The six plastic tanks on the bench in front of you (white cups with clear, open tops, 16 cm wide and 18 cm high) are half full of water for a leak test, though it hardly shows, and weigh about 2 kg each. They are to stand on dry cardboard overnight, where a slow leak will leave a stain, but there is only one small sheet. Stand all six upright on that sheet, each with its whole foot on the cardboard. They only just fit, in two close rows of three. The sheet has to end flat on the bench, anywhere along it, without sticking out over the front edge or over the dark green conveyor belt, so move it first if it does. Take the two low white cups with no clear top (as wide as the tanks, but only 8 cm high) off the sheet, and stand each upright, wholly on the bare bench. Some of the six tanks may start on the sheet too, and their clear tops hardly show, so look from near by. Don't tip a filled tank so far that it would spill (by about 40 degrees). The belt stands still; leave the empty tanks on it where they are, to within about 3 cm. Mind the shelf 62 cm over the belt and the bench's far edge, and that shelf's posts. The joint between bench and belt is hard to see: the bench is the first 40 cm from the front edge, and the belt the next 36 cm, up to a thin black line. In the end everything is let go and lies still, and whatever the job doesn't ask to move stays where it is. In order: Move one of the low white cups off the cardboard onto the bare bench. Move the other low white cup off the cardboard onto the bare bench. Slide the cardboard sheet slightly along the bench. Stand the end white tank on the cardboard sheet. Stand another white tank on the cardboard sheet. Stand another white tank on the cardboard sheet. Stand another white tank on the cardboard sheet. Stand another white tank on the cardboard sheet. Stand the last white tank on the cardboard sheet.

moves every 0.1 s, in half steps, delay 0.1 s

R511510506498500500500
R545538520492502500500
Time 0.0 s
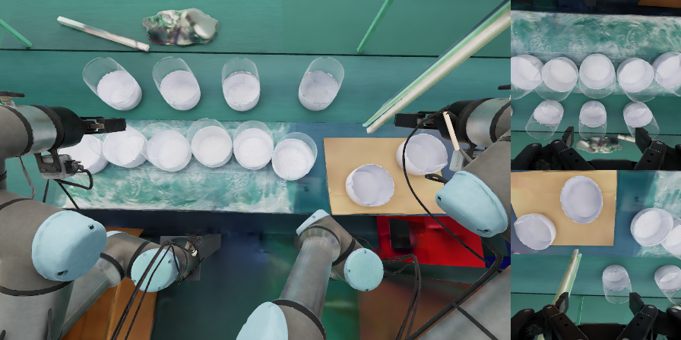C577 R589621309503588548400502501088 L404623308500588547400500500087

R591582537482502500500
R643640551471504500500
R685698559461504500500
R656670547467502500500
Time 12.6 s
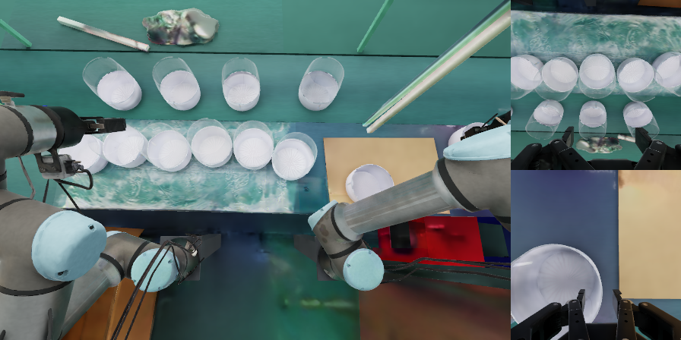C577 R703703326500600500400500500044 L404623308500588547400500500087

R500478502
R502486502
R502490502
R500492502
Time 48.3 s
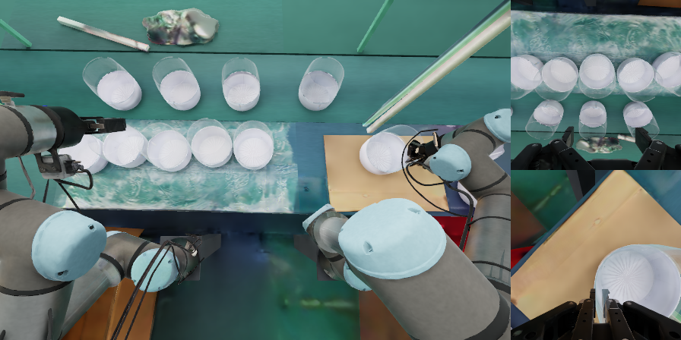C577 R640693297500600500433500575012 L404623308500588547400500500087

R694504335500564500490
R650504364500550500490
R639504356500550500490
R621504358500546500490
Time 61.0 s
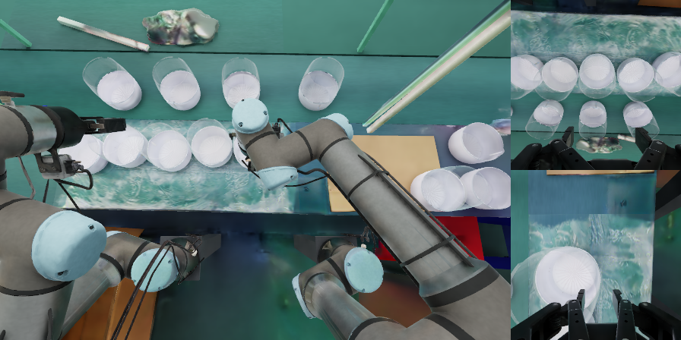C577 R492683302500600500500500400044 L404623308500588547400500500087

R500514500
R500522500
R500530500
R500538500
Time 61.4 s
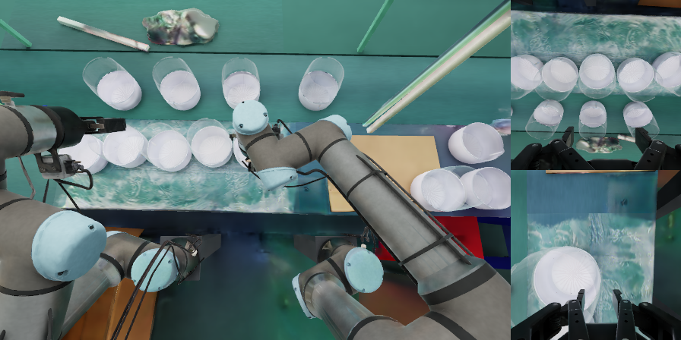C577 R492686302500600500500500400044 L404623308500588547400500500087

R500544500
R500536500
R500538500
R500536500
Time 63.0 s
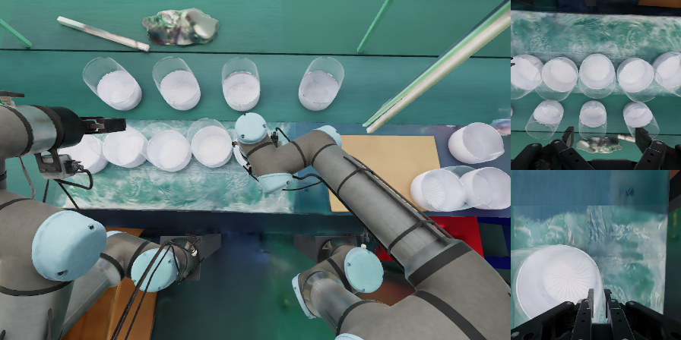C577 R492699302500600500499500400013 L404623308500588547400500500087

R500500502500500500488
R500500502500500500488
R500500502500500500488
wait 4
R500490502
R500478502
R504476501
R506476501
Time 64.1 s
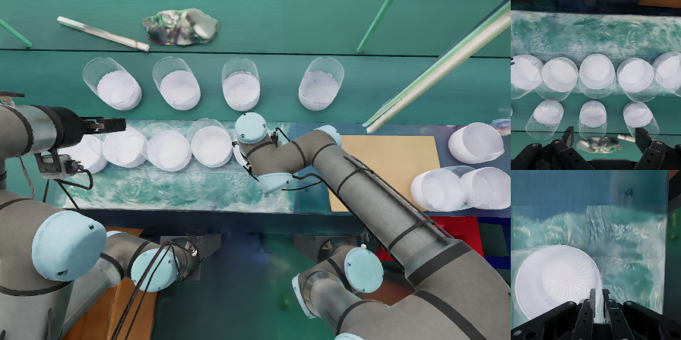C577 R493698302501600499499499400012 L404623308500588547400500500087

R505476503
R505480505
R505482505
R505484505
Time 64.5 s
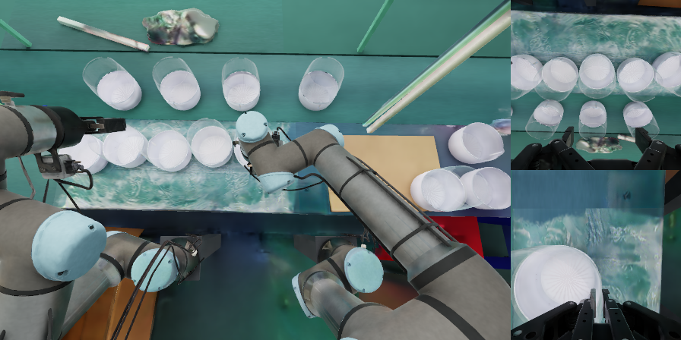C577 R493697301501600499499499400012 L404623308500588547400500500087

R505486505
R507486505
R507486503
R507488503
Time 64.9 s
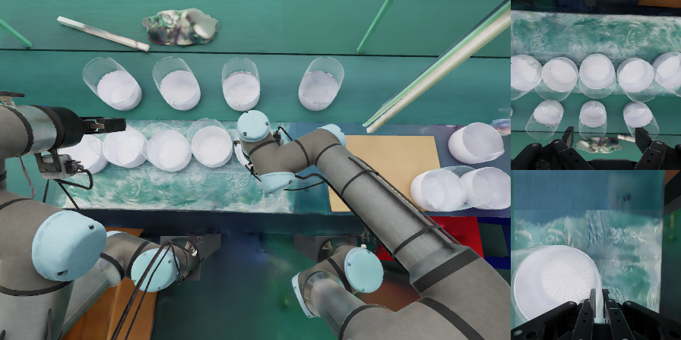C577 R494696302501600499499499400012 L404623308500588547400500500087

R507488503
R507488503
R507488503
R507488503
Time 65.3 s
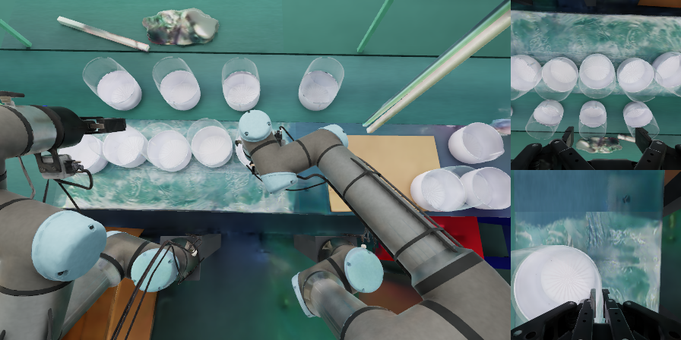C577 R495695302501600499499499400012 L404623308500588547400500500087

R505488503
R503490504
R503492504
R500492502
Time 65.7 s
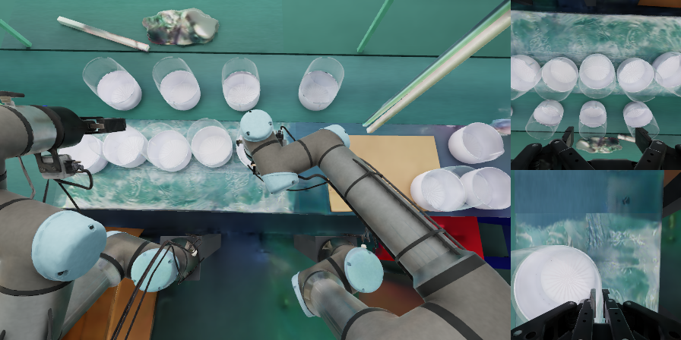C577 R496695301501600499499499400012 L404623308500588547400500500087

R500492502
R498492502
R498494502
R498496502
hold
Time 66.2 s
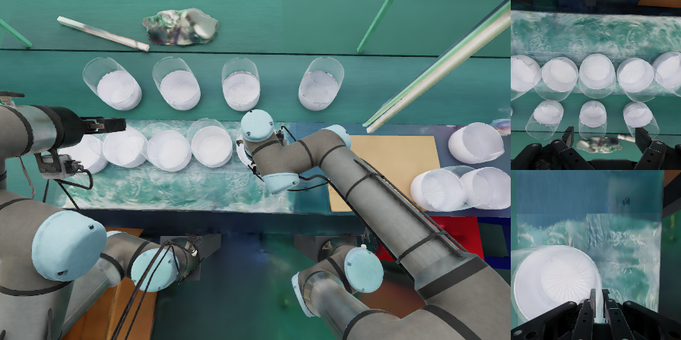C577 R496694302500600500499500400012 L404623308500588547400500500087

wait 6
R511502504
R542498514500508500490
R589494527500518500490
R644490537500530500490
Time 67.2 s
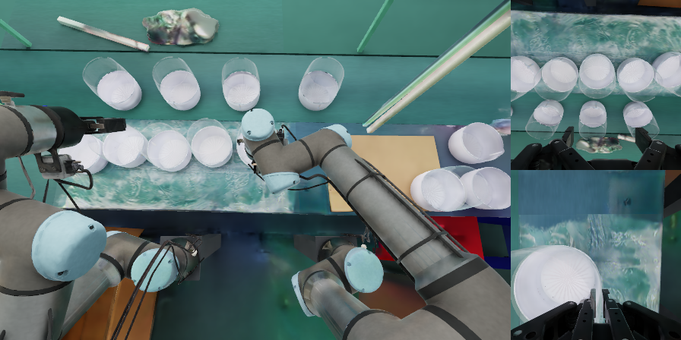C577 R498693303500600500498500400012 L404623308500588547400500500087

R697486538498542500490
R741486532498552500490
R772488515498562500490
R715492504500550500490
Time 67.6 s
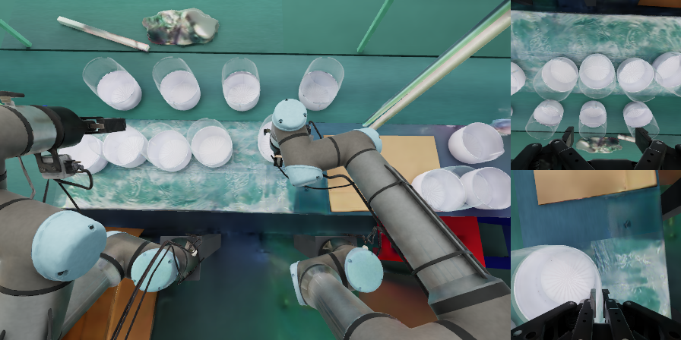C577 R519692308500600500483500401012 L404623308500588547400500500087

R723496484500552500490
R723500464500556500490
R734504446500560500490
R732508428498564500490
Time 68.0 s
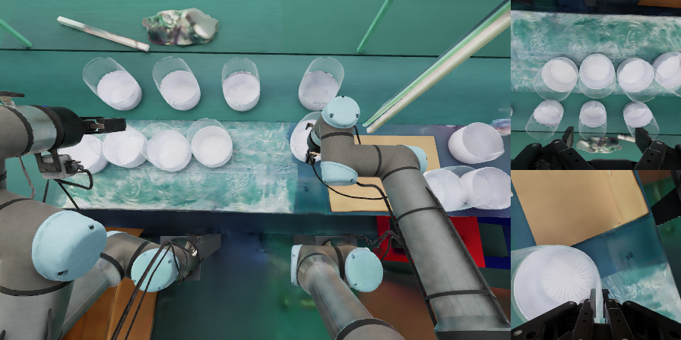C577 R547691307500600500461500408012 L404623308500588547400500500087

R712512415498562500490
R680514411498556500490
R643516419500548500490
R601514435500536500490
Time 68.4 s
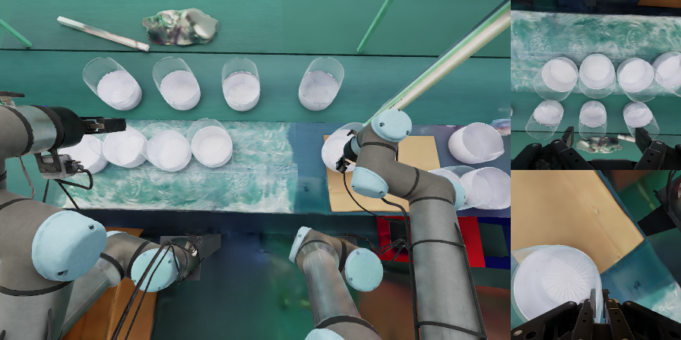C577 R573692299500600500439500421011 L404623308500588547400500500087

R562510455500524500490
R533508473500514502490
R515504485500506502490
R506504491
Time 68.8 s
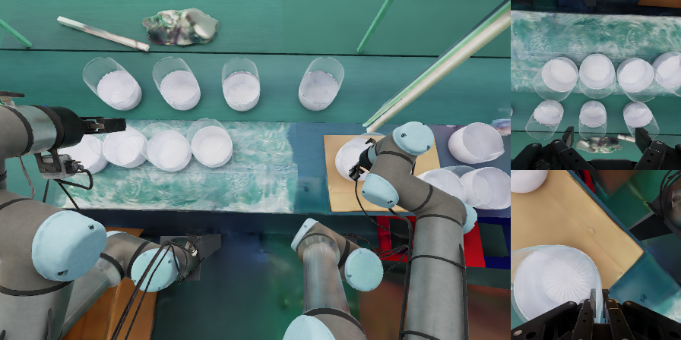C577 R583693293500600500430501429011 L404623308500588547400500500087

R501504496
R499504496
hold
hold
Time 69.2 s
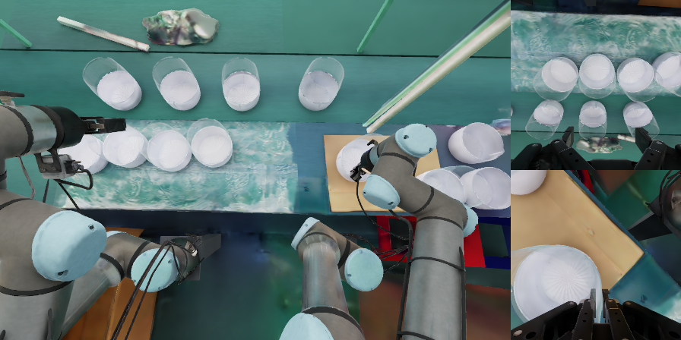C577 R583693292500600500429500429011 L404623308500588547400500500087

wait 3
R512494510500506498490
R548484535500520498490
R600474574500540500490
R667466612500560498490
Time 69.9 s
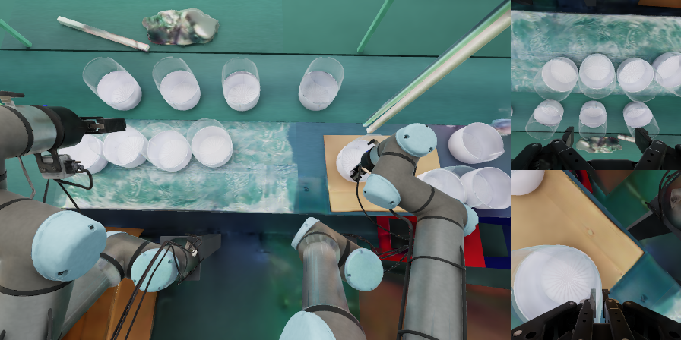C577 R585693293500600500427500431011 L404623308500588547400500500087

R730470640500580500490
R696478616500568500490
R734492619500576500490
R756510610500580500490
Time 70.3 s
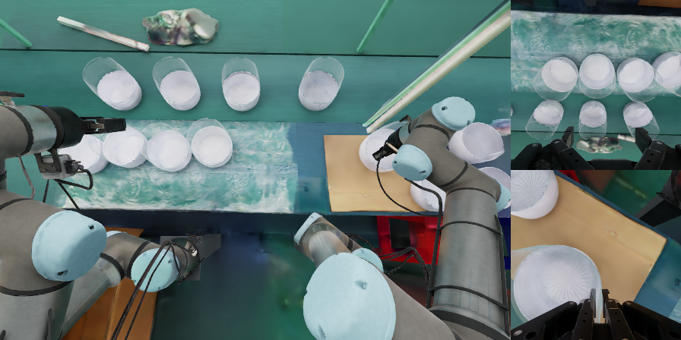C577 R606689307500600500411500454011 L404623308500588547400500500087

R708514585500564498490
R725526576500566498490
R710534560500560498490
R680532546500550498490
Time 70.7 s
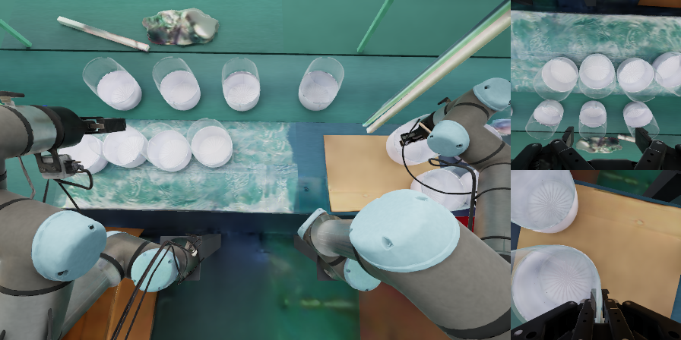C577 R636691319500600500401499484010 L404623308500588547400500500087

R630526529500536500490
R581516517500522500490
R545510510500512500490
R524504506500506500490
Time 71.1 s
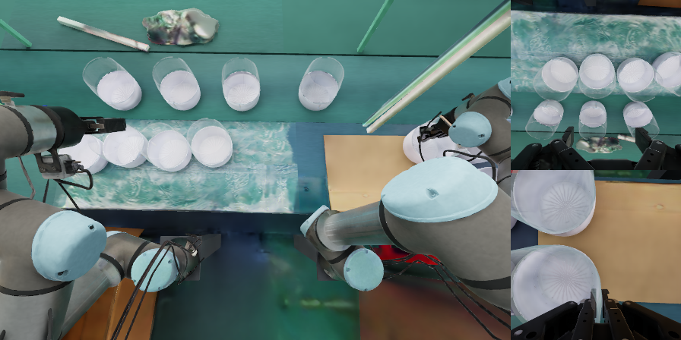C577 R651694323499600500400499499010 L404623308500588547400500500087

R513500504
R509500502
R504498501
hold
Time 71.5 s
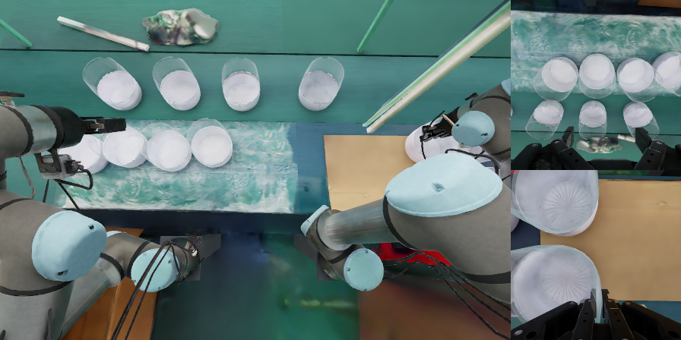C577 R652694323499600500400499500010 L404623308500588547400500500087

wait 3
R499500494
R500500490
R502502487
R501502484
R502502487
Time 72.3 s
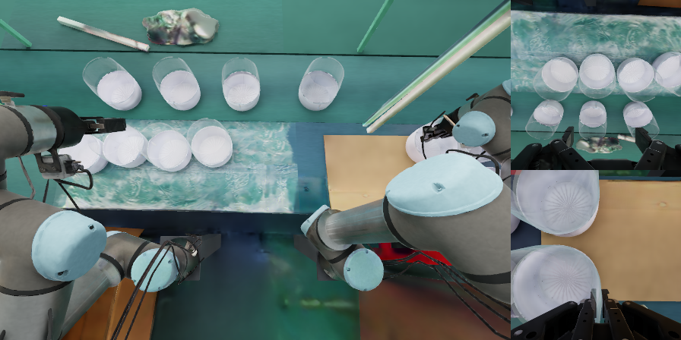C577 R653694323499600500400499500010 L404623308500588547400500500087

R502502489
R500504490
R500506492
R500506492
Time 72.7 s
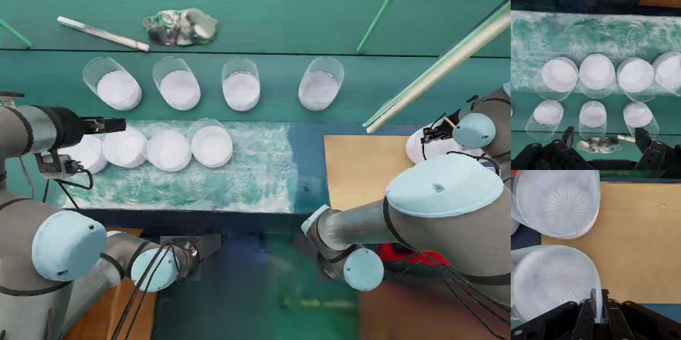C577 R653695321499600500400499500010 L404623308500588547400500500087

R500506492
R501506494
R501506494
R501506494
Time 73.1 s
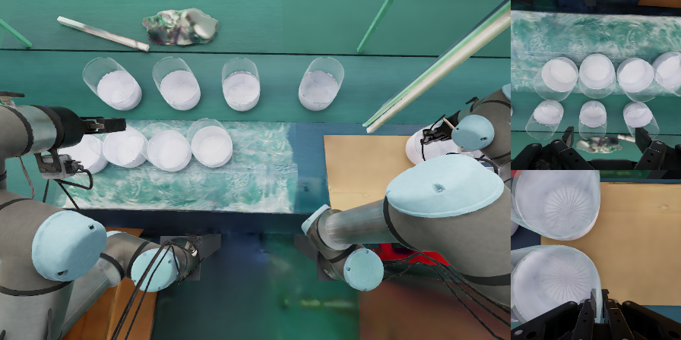C577 R653696320499600500400499500010 L404623308500588547400500500087

R501506494
R501504494
R499504496
R499506496
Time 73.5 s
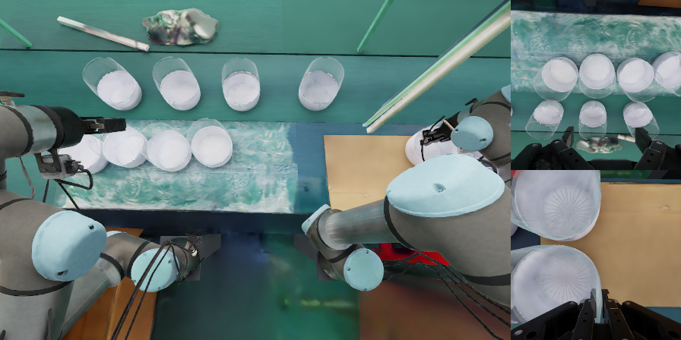C577 R653696320499600500400499500010 L404623308500588547400500500087

R500506498
R500506498
R500508500
R500506500
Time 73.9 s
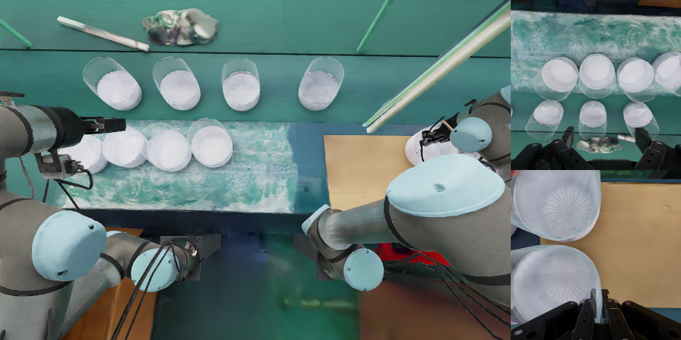C577 R653697320500600500400500500010 L404623308500588547400500500087

R500506500
R500504500
R498504498
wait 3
R500502500500500500534
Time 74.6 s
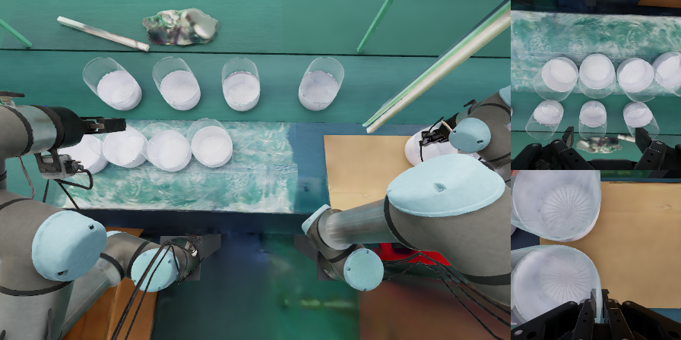C577 R653697319500600500400500500010 L404623308500588547400500500087

R500500500500500500534
R500500500500500500534
R500500500500500500534
R496498499500500502525
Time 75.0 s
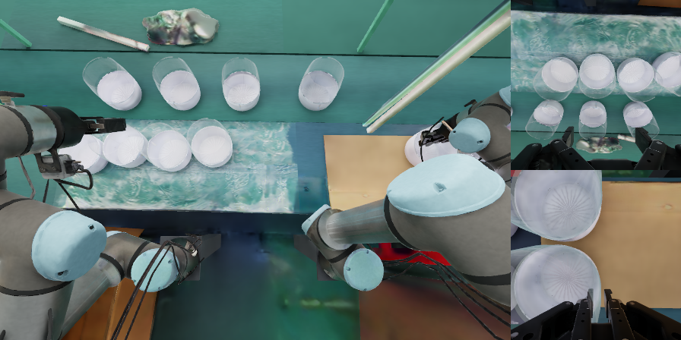C577 R654697320500600500400500500034 L404623308500588547400500500087

R496496499500500502510
R498484500
R498472500
R500460500
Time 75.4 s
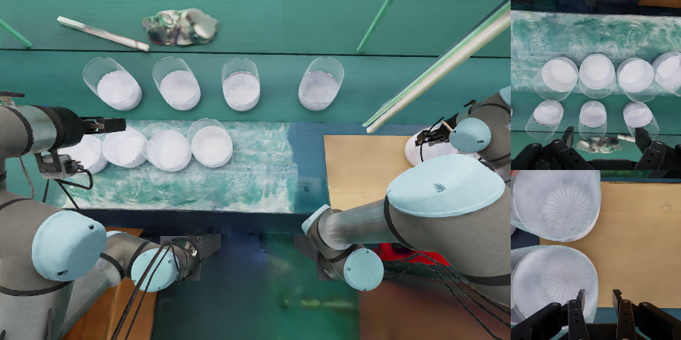C577 R653697319500600500400500500044 L404623308500588547400500500087

R500454500
R500456500
R500456500
R502454500
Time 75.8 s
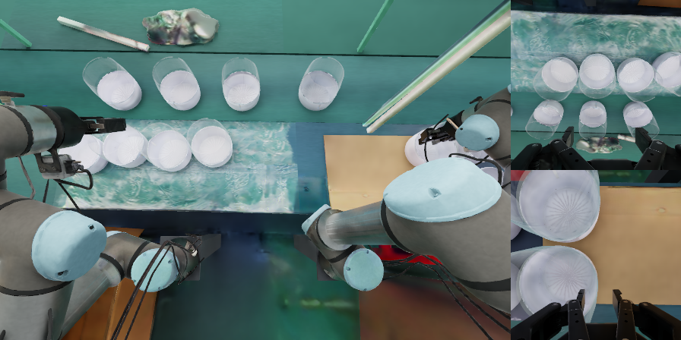C577 R653692319499600500400499500044 L404623308500588547400500500087

R502452502
R502450502
R500454502
R500454500
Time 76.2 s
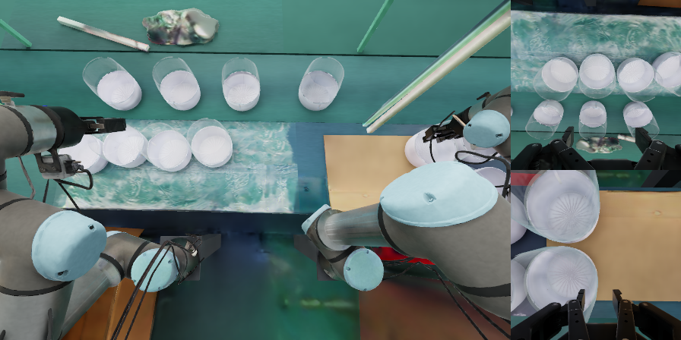C577 R653686319499600500400499500044 L404623308500588547400500500087

R500454500
R500452500
R500450500
R500454500
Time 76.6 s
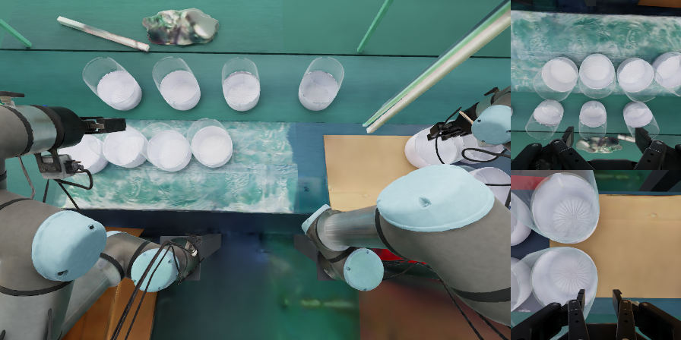C577 R653681319499600500400499500044 L404623308500588547400500500087

R500466500
R500476500
R500486500
R500492500
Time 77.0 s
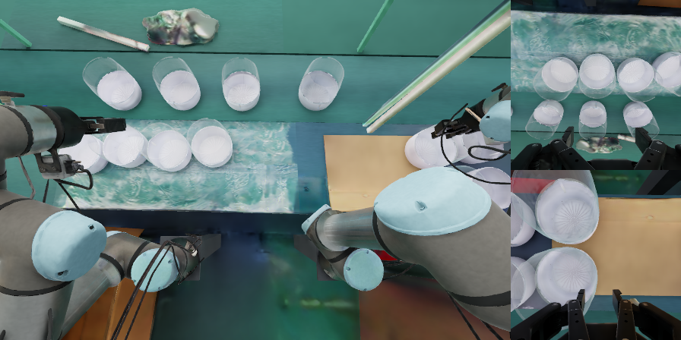C577 R653677319499600500400499500044 L404623308500588547400500500087

R500496502
R500496502
hold
hold
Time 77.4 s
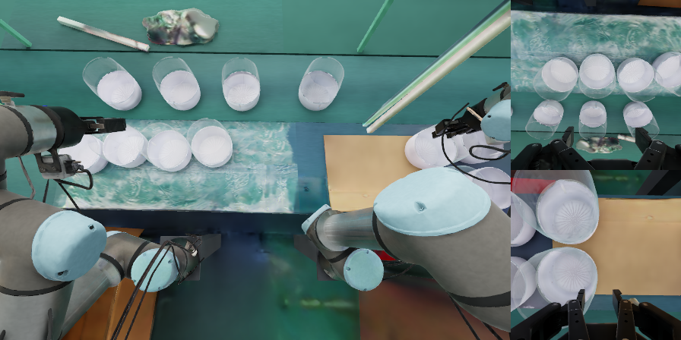C577 R653676319500600500400500500044 L404623308500588547400500500087

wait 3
R462492505500490500500
R371468515500468500500
R256442512500438500500
R273448508500442500500
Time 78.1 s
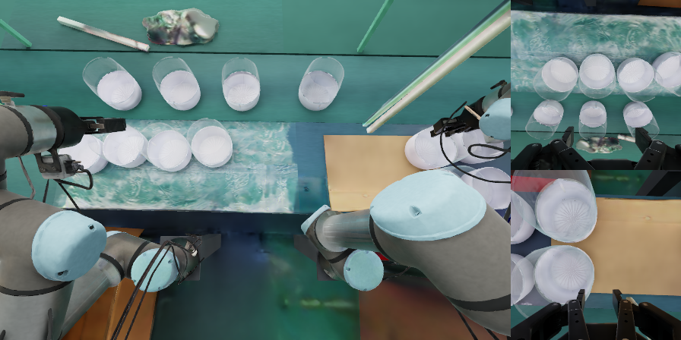C577 R648675321500600500400500495044 L404623308500588547400500500087

R208440486500424500500
R280458480500442500500
R257458458500434500500
R291466452500442500500
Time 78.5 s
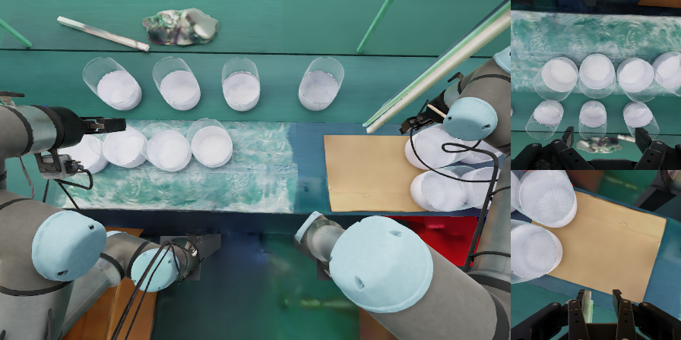C577 R613667320500600500406500465044 L404623308500588547400500500087

R343476460500456500500
R398486469500470500500
R443496481498484500500
R471500489498492500500
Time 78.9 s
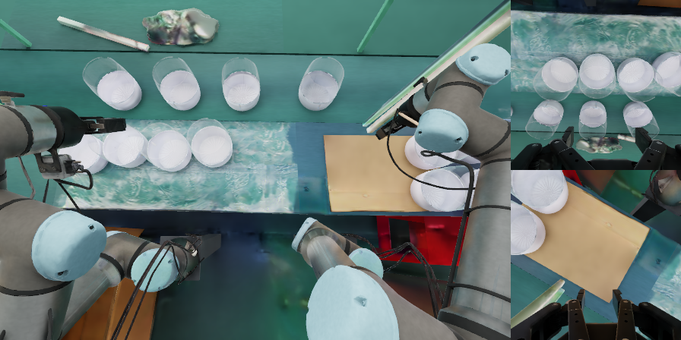C577 R595664316500600500414500449044 L404623308500588547400500500087

R487502494
R495502497
hold
hold
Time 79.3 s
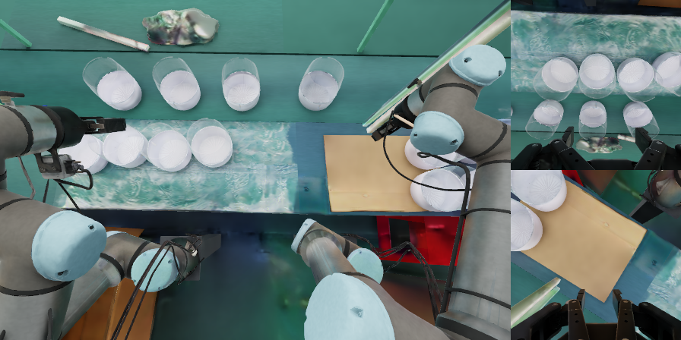C577 R594664315500600500415500448044 L404623308500588547400500500087

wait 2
R495502505500498500500
R477502517500492500500
R446504535500480500500
R407504555502468500500
R364506574502454500500
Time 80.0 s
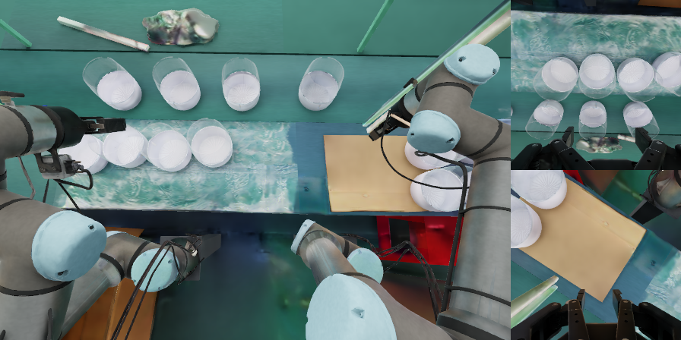C577 R591664317500600499417499445044 L404623308500588547400500500087

R319510585502442500500
R273516588502432500500
R312514568500444500500
R279518560500438500500
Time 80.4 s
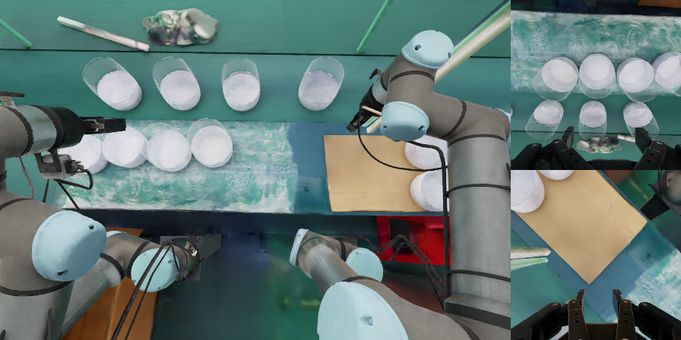C577 R568666327500600500433500425044 L404623308500588547400500500087

R246522546500432500500
R290518531500444500500
R251524517502436500500
R220530494502430500500
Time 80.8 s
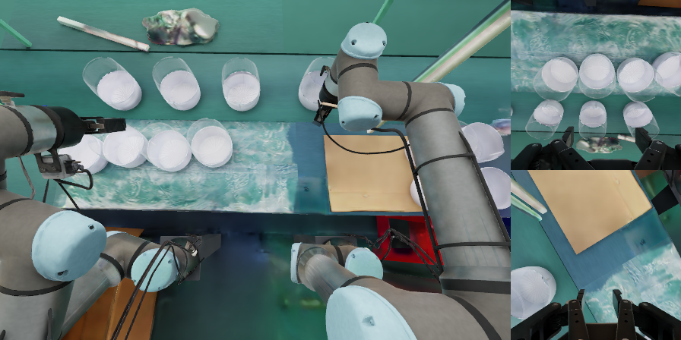C577 R541668333500600499454499411044 L404623308500588547400500500087

R270526491502444500500
R239532468500438500500
R219536441500434500500
R275530447500446500500
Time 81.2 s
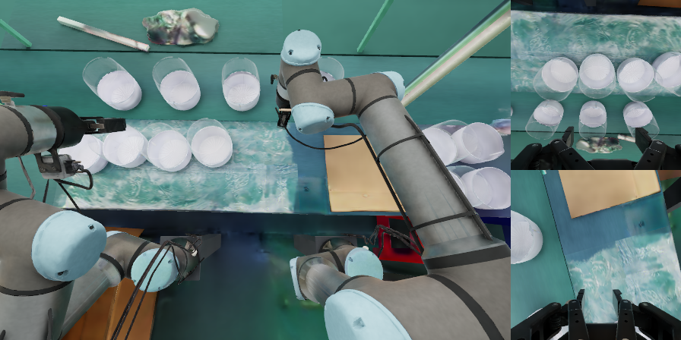C577 R510672331500600500479500402044 L404623308500588547400500500087

R259534423500442500500
R257536403500442500500
R309528420500454502500
R308530405500454502500
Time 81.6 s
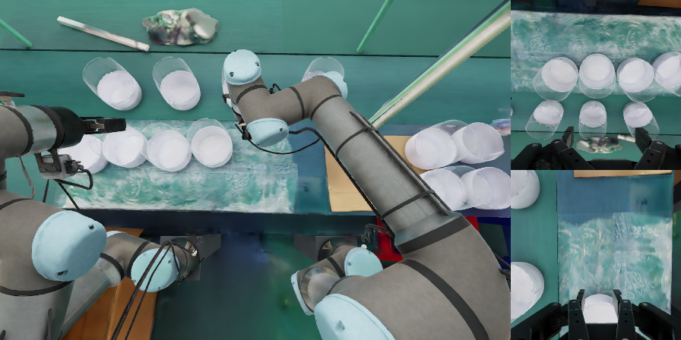C577 R485676323501600500500500400044 L404623308500588547400500500087

R324530402500456502500
R340528403500460502500
R372522417500468500500
R413516442500478500500
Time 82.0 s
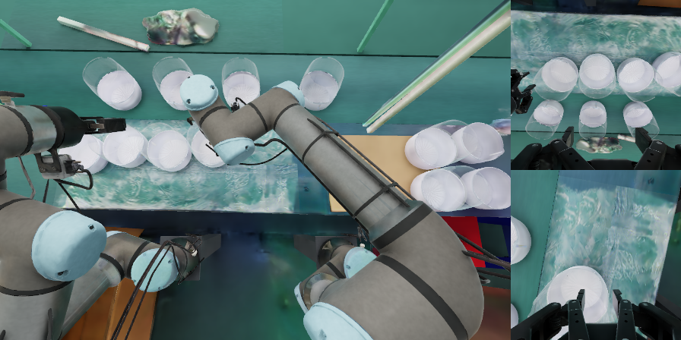C577 R462680310500600500520500402044 L404623308500588547400500500087

R448508465500488500500
R472504483500494500500
R486502493
R493500497
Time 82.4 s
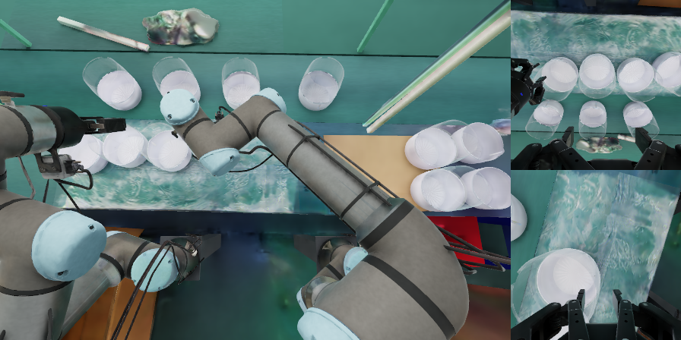C577 R456681306500600499525499403044 L404623308500588547400500500087

R496500499
hold
hold
hold
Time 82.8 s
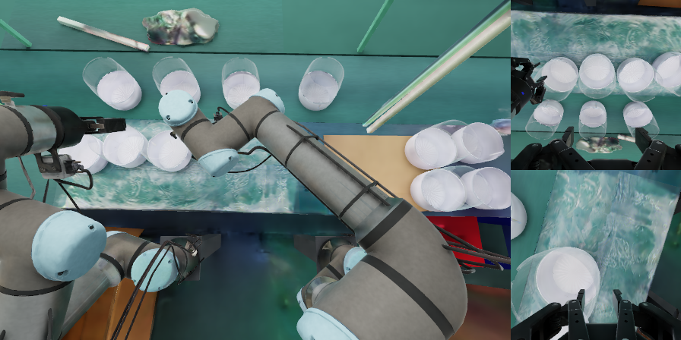C577 R455681306500600500526500403044 L404623308500588547400500500087

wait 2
R500504502
R500508502
R500512502
R502516500
R502518500
R502518500
R502518500
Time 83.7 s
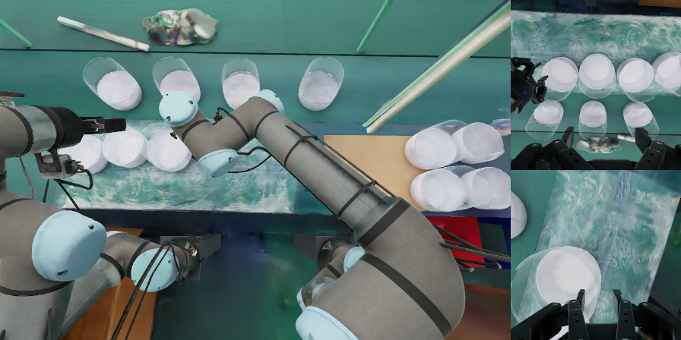C577 R455683306500600500526500403044 L404623308500588547400500500087

R502520500
R502528498
R502536498
R502542498
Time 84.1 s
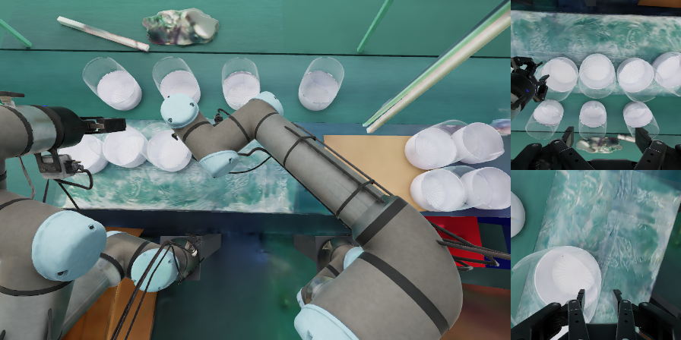C577 R455685306500600500526500403044 L404623308500588547400500500087

R502546500
R502538500
R502538500
R504536497
